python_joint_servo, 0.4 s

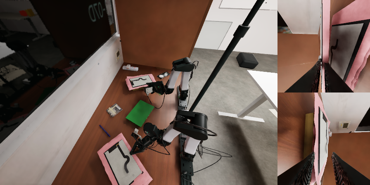R joints 12 100 16 61 46 -68, 344 -297 98, 78 -57 -27, 16 -24 96, 40. L joints -11 99 19 53 -52 64, 338 316 98, 68 67 -29, -16 -26 -95, 6. Camera 257 492 835, 15 -67 -73, -98 -21 0
right.servo_j([0.213, 1.748, 0.276, 1.073, 0.811, -1.178])
right.gripper.move(0.040)
left.servo_j([-0.196, 1.731, 0.328, 0.926, -0.909, 1.119])
left.gripper.move(0.006)

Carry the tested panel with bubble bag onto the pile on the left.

right.servo_j([0.216, 1.758, 0.284, 1.079, 0.821, -1.176])
left.servo_j([-0.189, 1.762, 0.294, 0.925, -0.918, 1.109])
left.gripper.move(0.000)
